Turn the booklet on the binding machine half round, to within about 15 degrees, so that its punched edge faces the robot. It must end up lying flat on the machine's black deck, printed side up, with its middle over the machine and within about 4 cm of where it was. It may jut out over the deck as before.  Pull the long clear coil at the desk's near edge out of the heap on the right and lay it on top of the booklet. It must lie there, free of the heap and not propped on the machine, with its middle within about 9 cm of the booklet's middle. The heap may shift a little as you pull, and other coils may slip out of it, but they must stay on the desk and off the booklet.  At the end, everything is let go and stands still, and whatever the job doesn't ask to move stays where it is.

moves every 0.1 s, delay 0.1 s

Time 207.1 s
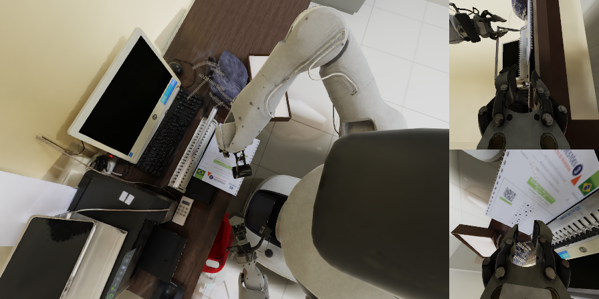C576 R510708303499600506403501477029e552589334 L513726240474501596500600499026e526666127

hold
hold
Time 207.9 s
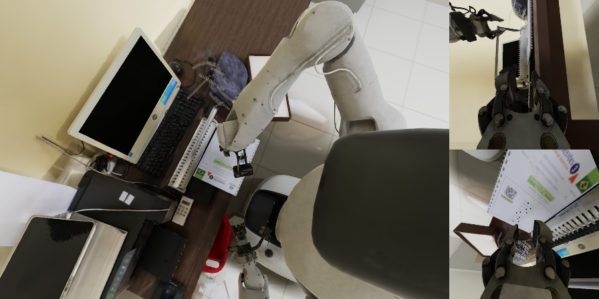C576 R510706303499600505403500477029e554588335 L513726240474501596500600499026e526666127

hold
hold
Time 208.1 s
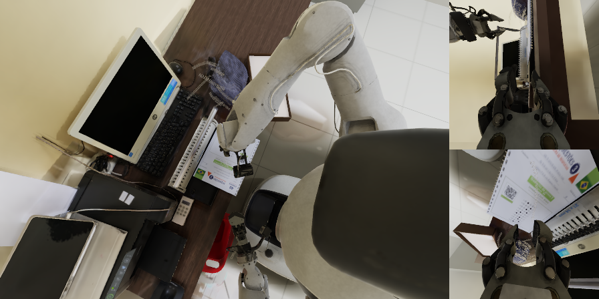C576 R510706303499600505403500477029e554588335 L513726240474501596500600499026e526666127

hold
hold
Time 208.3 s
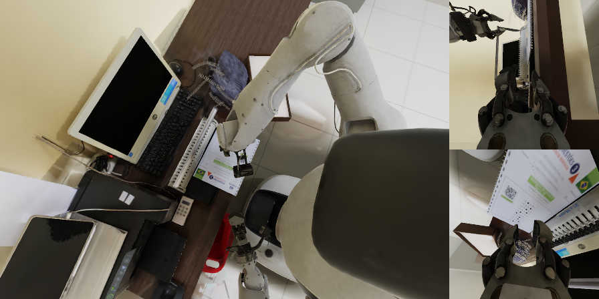C576 R510706303499600505403500477029e554588335 L513726240474501596500600499026e526666127

hold
hold
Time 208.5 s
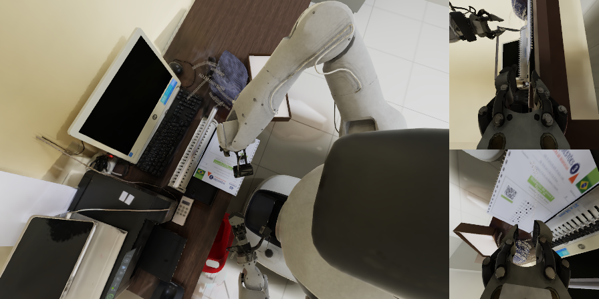C576 R510706303499600505403500477029e554588335 L513726240474501596500600499026e526666127

done
